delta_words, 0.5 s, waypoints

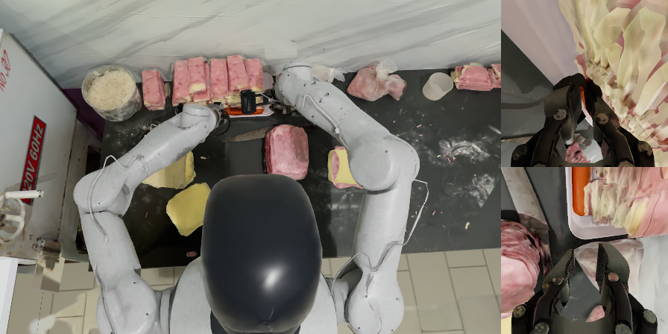R 67 970 571, -23 92 32, -8 -34 94, 26. L -103 1054 579, 22 79 57, 17 -61 77, 0. Camera 1082, 0 94 34, 100 0 0

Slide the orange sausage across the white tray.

R left 12 down 10 away 5 cw 1 open 1 L left 2 up 8 near 4 tipaway 0
